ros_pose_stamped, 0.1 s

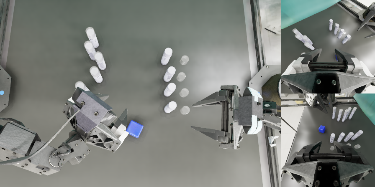R -76 -172 118, 8 85 -52, 100 -8 1, 48. L -54 45 135, 61 -46 -65, -60 -80 1, 51. Camera -137 -3 677, 21 -3 -98, 1 -100 4
right_pose: {position: {x: -0.0757, y: -0.1721, z: 0.1175}, orientation: {x: -0.640, y: -0.593, z: -0.363, w: 0.327}}
right_gripper: {position: 0.0483}
left_pose: {position: {x: -0.0542, y: 0.0451, z: 0.1353}, orientation: {x: 0.862, y: -0.284, z: 0.398, w: 0.136}}
left_gripper: {position: 0.0512}

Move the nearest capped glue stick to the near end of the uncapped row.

right_pose: {position: {x: -0.0854, y: -0.1666, z: 0.1331}, orientation: {x: -0.642, y: -0.591, z: -0.363, w: 0.328}}
right_gripper: {position: 0.0497}
left_pose: {position: {x: -0.0544, y: 0.0905, z: 0.1338}, orientation: {x: 0.870, y: -0.259, z: 0.404, w: 0.115}}
left_gripper: {position: 0.0520}
